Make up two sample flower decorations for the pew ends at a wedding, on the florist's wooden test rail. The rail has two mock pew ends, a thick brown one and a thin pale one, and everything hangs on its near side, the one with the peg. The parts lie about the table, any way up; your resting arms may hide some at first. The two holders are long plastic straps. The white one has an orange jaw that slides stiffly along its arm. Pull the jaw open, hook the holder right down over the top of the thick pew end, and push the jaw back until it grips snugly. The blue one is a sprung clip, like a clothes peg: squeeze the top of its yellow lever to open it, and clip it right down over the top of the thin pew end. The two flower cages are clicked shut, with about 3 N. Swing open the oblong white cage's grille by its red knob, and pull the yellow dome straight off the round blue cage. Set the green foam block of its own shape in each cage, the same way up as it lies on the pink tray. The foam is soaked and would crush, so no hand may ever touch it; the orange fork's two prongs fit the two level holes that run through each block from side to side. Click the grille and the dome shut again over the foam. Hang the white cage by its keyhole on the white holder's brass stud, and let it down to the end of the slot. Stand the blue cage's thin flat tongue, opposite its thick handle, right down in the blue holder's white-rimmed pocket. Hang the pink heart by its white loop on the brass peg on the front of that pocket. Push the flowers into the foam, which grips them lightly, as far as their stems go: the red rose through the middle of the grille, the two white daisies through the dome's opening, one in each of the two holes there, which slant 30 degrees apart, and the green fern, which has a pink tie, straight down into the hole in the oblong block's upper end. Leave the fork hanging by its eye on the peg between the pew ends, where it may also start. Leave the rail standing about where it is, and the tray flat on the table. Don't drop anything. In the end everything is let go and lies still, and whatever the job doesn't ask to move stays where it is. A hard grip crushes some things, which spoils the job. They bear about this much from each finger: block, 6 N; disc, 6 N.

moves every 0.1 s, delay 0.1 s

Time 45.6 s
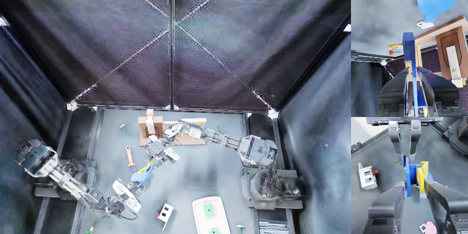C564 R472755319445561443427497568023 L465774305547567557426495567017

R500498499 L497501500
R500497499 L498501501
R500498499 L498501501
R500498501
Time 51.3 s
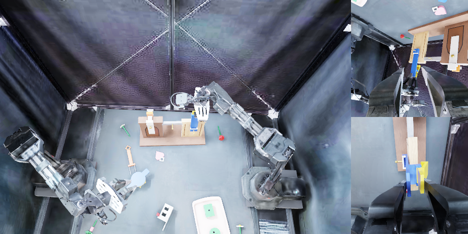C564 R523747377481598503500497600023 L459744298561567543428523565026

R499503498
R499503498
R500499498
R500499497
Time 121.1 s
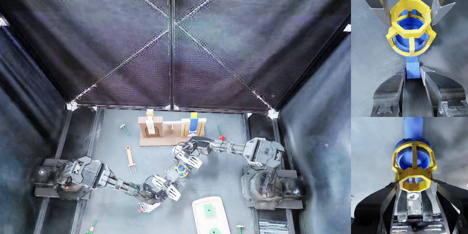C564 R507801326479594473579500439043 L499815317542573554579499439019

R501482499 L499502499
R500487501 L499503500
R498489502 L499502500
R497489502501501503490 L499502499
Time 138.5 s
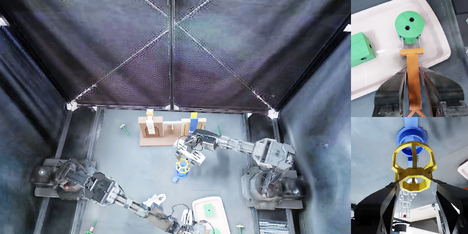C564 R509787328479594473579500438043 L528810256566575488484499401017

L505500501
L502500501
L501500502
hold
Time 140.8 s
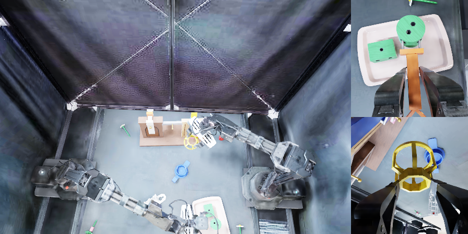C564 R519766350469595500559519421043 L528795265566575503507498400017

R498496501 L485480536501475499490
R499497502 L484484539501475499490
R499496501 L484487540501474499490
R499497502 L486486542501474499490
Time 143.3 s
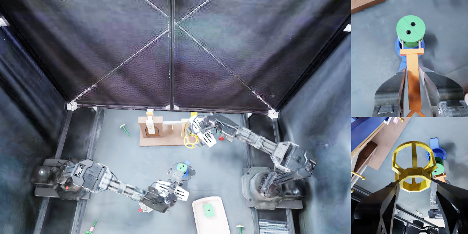C564 R519764350468595501558520421043 L502800314526574563593499463017

L498504499
L498505498501500501490
L498507499
L499509498
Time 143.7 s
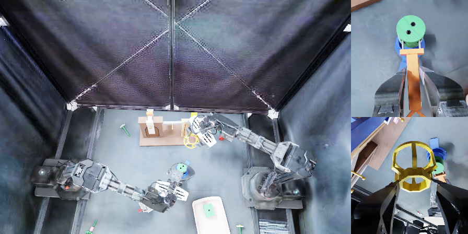C564 R519764350468595501558520421043 L501801314526573563593498463017

L500511498
L500508498
L500505498
L499503497
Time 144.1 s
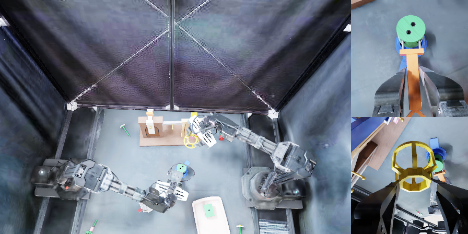C564 R519764350468595501558520421043 L501803314525573563593499464017

L499504497
L499503498
L500502498
hold
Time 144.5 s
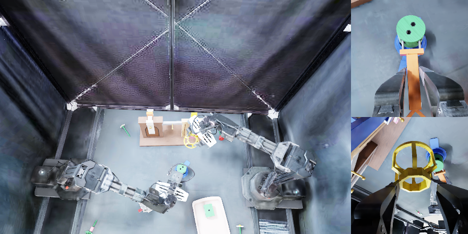C564 R519764350468595501558520421043 L501804314525573563593499463017

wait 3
L500501499
L500503498
L500504498
L501504498
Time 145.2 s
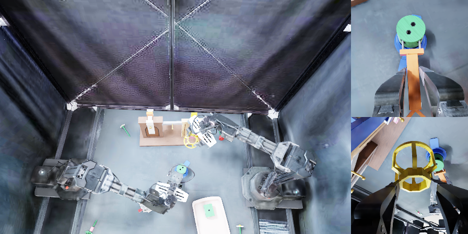C564 R519764350468595501558520421043 L501805313525573563593500463017

L501505499
L501507500
L501505499
L501507500
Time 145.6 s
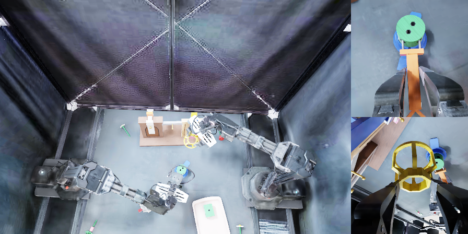C564 R519764350468595501558520421043 L501806313525573563593500463017

L500508500
L500507500
L498505498
L496505496
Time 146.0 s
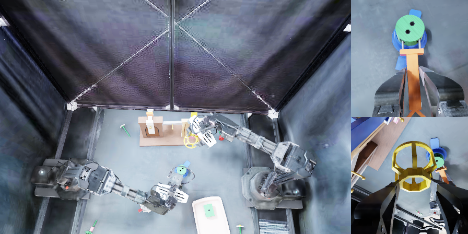C564 R519764350468595501558520421043 L502808313526573563593499463017

L496504496
L496504498
L496503500
L496503501
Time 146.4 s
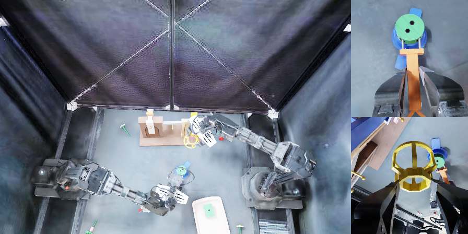C564 R519764350468595501558520421043 L502809312526573563593499463017

L496503500
L497503501
L498501501
L498501501
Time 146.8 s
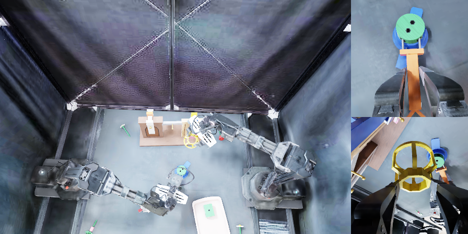C564 R519764350468595501558520421043 L501809312526573563593499463017

hold
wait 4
L500500497
L500500493500501500490
L498500487
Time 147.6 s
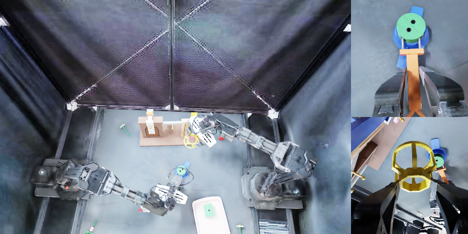C564 R519764350468595501558520421043 L501810311526573563593500463017

L497498485
L497498488
L498498490
L498498491
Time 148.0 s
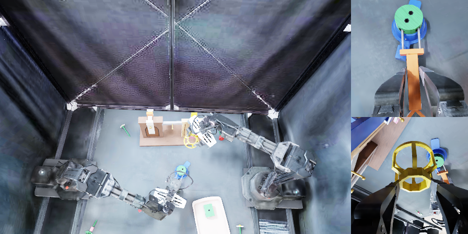C564 R519764350468595501558520421043 L499810308526573563592500462017

L498498491499500499490
L499498492
L498499493
L497499493
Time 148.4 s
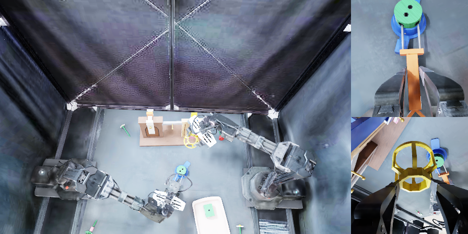C564 R519764350468595501558520421043 L498810305526573563592500461017

L496501493
L496501494
L498499496
L499499498
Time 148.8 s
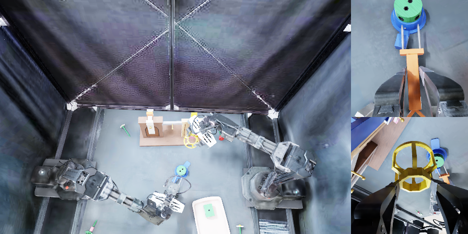C564 R519764350468595501558520421043 L497810303527573563592500461017

L499498500
hold
hold
hold
hold
hold
L501498500
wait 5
L501498501
hold
L502482495500500499490
L504466491499501498490
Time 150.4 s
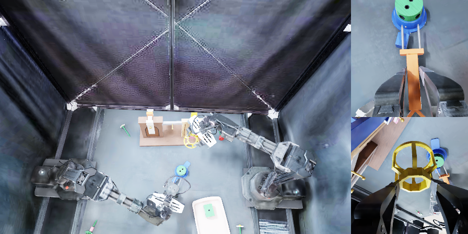C564 R519764350468595501558520421043 L497810302526573563592500462017

L507465484498509498490
L508473479498517500490
L514488471498529501490
L517499465498537501490
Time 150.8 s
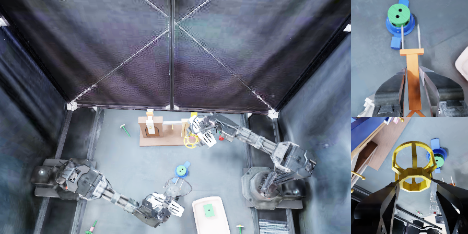C564 R519764350468595501558520421043 L499800297534574557587499450017

L522503461499542500490
L523504460500544499490
L524505462501543497490
L525504462502542496490
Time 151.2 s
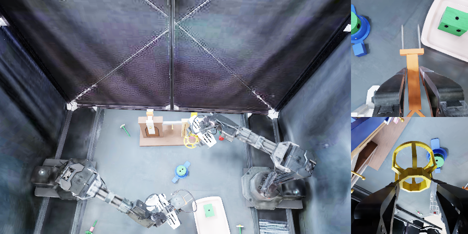C564 R519764350468595501558520421043 L506800284557575533552499414017

L522514475502529497490
L520524488501517499490
L512525498501507501490
L508517503
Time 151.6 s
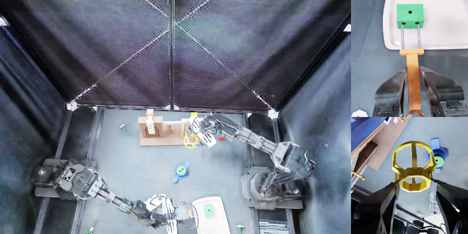C564 R519764350468595501558520421043 L511804274567573513520499402017

L506508504
L505507502
L504507502
L505507503
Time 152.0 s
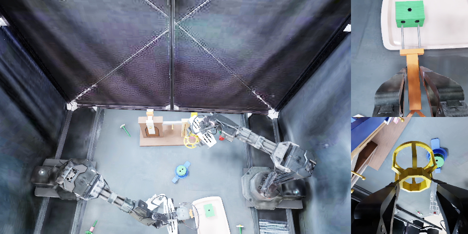C564 R519764350468595501558520421043 L512806274567573513519499402017

L503505502
L502502501
hold
hold
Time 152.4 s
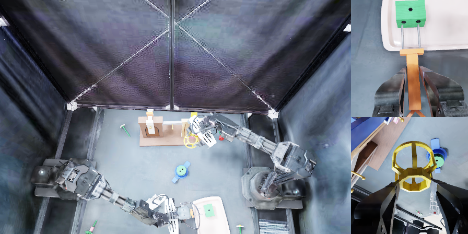C564 R519764350468595501558520421043 L513807275567573513519499402017

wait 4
L502503500
L503507501
L503505501
L502505501
L503505501499499501490
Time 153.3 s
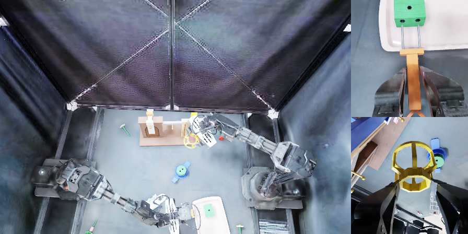C564 R519764350468595501558520421043 L514809274567573513518500402017

L503506501
L505503502
L507501501
L505501502
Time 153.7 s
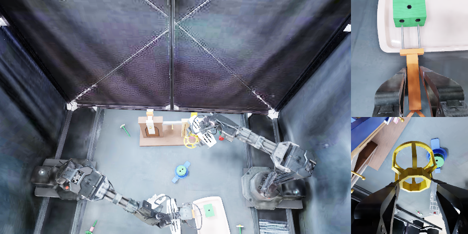C564 R519764350468595501558520421043 L515810274566574512519499402017

L503499501
hold
hold
hold
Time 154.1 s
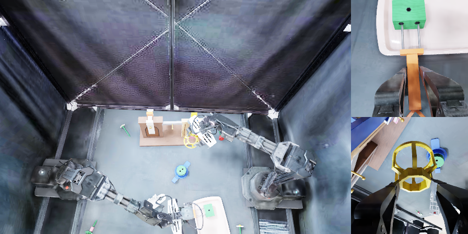C564 R519764350468595501558520421043 L516810274566574512519499402017

L500500502
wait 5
L501500501
L502499502
L504499502
L505499501
L504500501
L505501500
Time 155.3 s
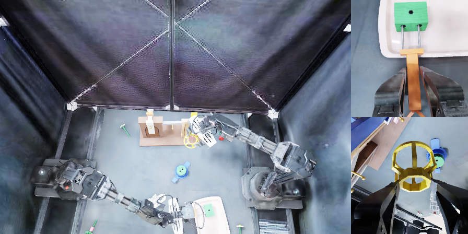C564 R519764350468595501558520421043 L517810275566574512520499402017

L505500500
L506500501
L507501502
L510500502
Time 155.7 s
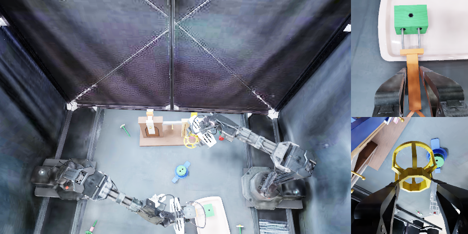C564 R519764350468595501558520421043 L519810276566574512520499402017

L507500502
L507499502
L507499502
L508499502
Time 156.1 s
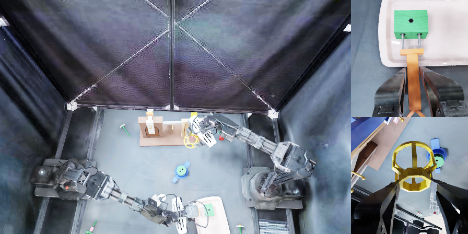C564 R519764350468595501558520421043 L521810276566574512520499402017

L508500500
L509499499
L507500500
L505499499
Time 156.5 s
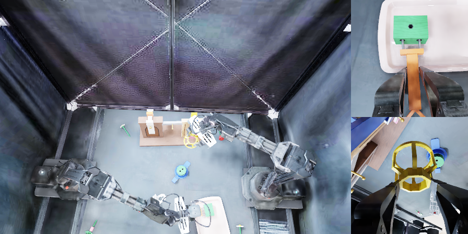C564 R519764350468595501558520421043 L524810276566574513520499402017

L502499499
hold
hold
L502487499500501498490
L503474499
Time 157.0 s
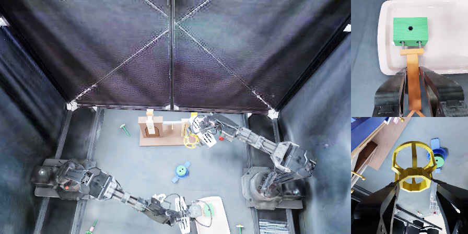C564 R519764350468595501558520421043 L525810276566574513520499402017

L500464500
L496456502499502498490
L486461509499510498490
L475470517499516498490
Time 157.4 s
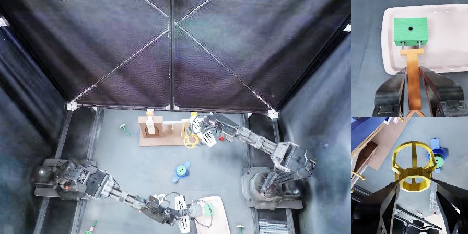C564 R519764350468595501558520421043 L523803277566575511516501401017

L466480523498521498490
L461485526498524498490
L466489521497520498490
L473490515496514498490
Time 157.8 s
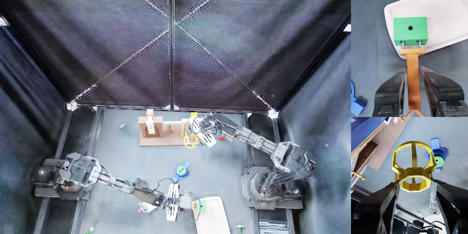C564 R519764350468595501558520421043 L513799285566575493487502401017

L476492510496511499490
L477493509496510499490
L478493510496510499490
L478494512496509499490
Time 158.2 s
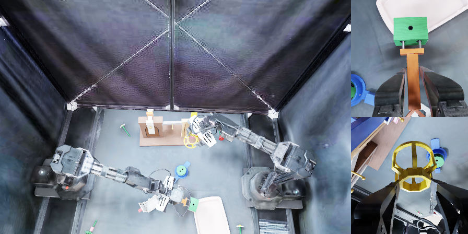C564 R519764350468595501558520421043 L505797290563575480466502406017

L477494511496509500490
L476496511496510500490
L469495515496515501490
L461495520496520501490
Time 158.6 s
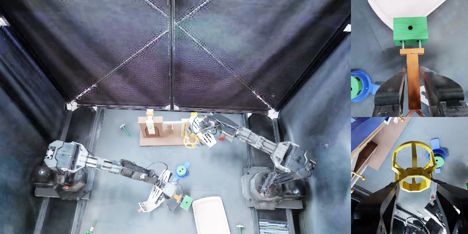C564 R519764350468595501558520421043 L497796295559575468450502413017

L458494523496523501490
L456494523497524501490
L456496522497525501490
L456498520497526501490
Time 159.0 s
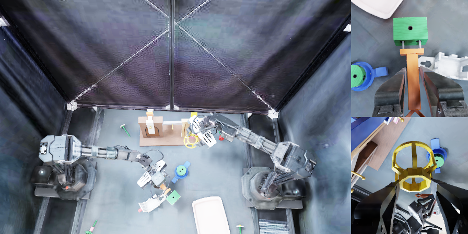C564 R519764350468595501558520421043 L484794304546574451426501432017

L470499511497517501490
L484500502497507502490
L494500495498502501490
L497501494
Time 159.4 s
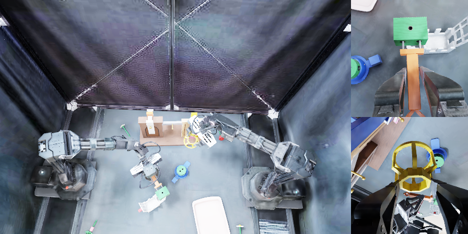C564 R519764350468595501558520421043 L476794310536574443415500447017

L498500494
L498501495
L498501495
L498500496
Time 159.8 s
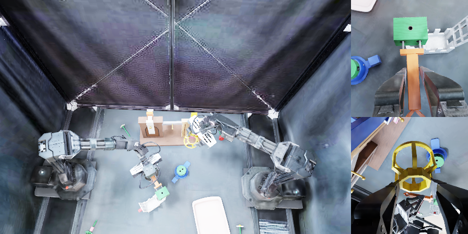C564 R519764350468595501558520421043 L476794310536574442415500447017

L498500497
L499499498
hold
hold
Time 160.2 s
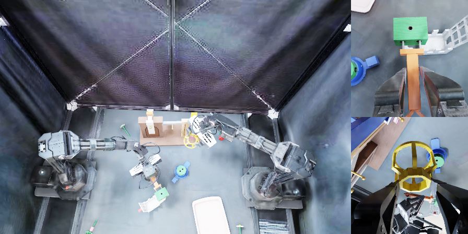C564 R519764350468595501558520421043 L475794309535573442415499447017

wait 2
L490501491
L480502483
L484501485
L484501487500499500490
L484502489
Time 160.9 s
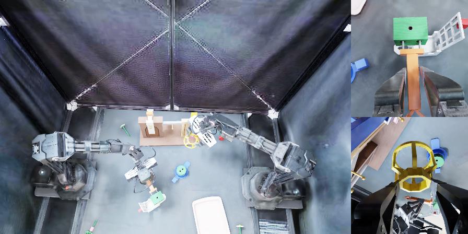C564 R519764350468595501558520421043 L470794304535573442415499447017

L483502488
L489503491
L493506495
L494508496
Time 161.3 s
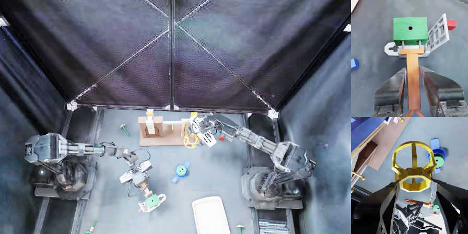C564 R519764350468595501558520421043 L465794301536573442415499447017

L494509496
L496507497
L497507499
L498509500500499501490
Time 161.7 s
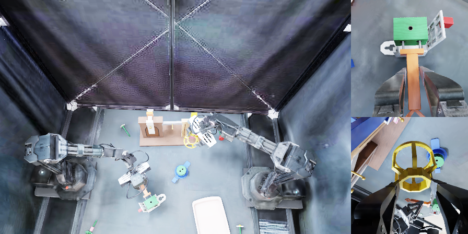C564 R519764350468595501558520421043 L463796300536573442416499446017

L497510499
L497513499
L497511499
L498509500
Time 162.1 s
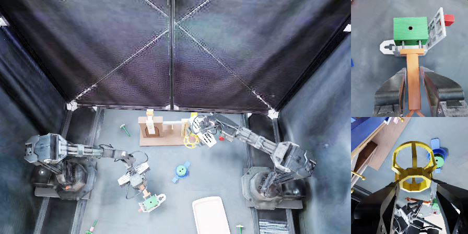C564 R519764350468595501558520421043 L463798300538573442416501446017

L498507500
L498507500
L498507500
L498507500
L498505500
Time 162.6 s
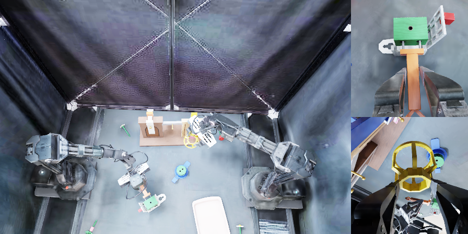C564 R519764350468595501558520421043 L462798300537573442416500446017

L499503500
hold
hold
hold
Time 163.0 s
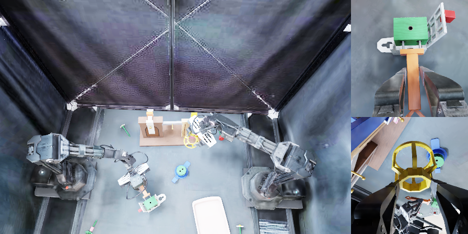C564 R519764350468595501558520421043 L462800300536573442416499446017

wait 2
L500501502
L500501503
L500502503
L501501503
L501499502
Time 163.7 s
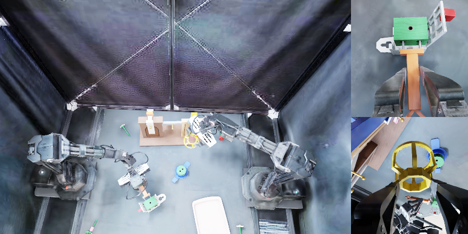C564 R519764350468595501558520421043 L462800300536573442415499447017

L501499503
L501499502
L501499502
L501499502
L501499502
L501499502
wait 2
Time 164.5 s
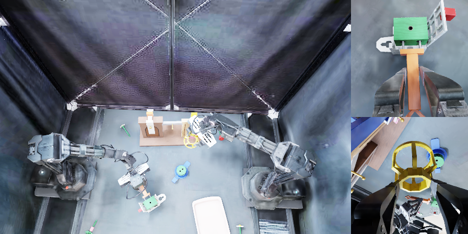C564 R519764350468595501558520421043 L462800300536573442416499446017

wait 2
L500501500
L502502501
L502504501
L501506502
L501507501
L502508501
L501507500
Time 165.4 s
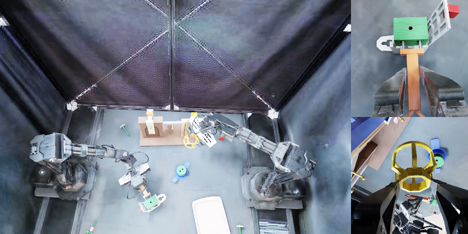C564 R519764350468595501558520421043 L462802300536573442416499446017

L501508500
L500509500
L499509500
L498509499
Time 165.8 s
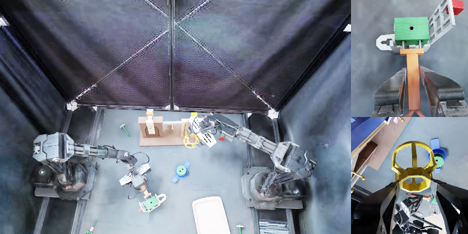C564 R519764350468595501558520421043 L463804301536573442416499446017

L498510499
L498510499
L498510499
L497510499
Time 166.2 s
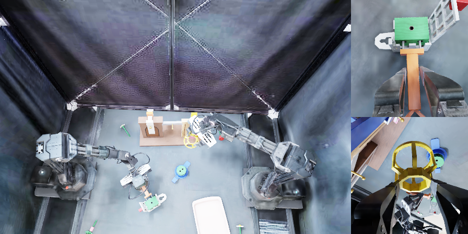C564 R519764350468595501558520421043 L463806301537573442416500446017

L497509499
L495508500
L493506502
L495505503
